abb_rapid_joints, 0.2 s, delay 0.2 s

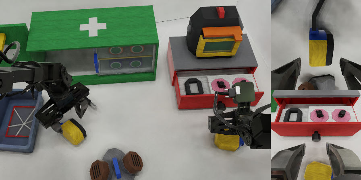R joints 24 13 72 29 -41 -5, 294 -235 74, 71 -1 -70, -2 -100 0, 47. L joints -12 14 36 -4 46 -54, 290 214 81, -12 -1 -99, 67 -74 -7, 63. Camera -104 59 826, 55 -4 -83, -7 -100 0
T_ROB_R: MoveAbsJ [23.7,12.5,71.6,29.0,-40.6,-4.7], vmax, fine, tool0;
T_ROB_R: g_MoveTo 46.7;
T_ROB_L: MoveAbsJ [-12.0,13.6,35.7,-3.9,45.8,-54.5], vmax, fine, tool0;
T_ROB_L: g_MoveTo 63.3;

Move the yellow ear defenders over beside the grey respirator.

T_ROB_R: g_MoveTo 48.0;
T_ROB_L: MoveAbsJ [-12.6,15.5,33.3,-2.4,48.6,-55.8], vmax, fine, tool0;
T_ROB_L: g_MoveTo 64.2;
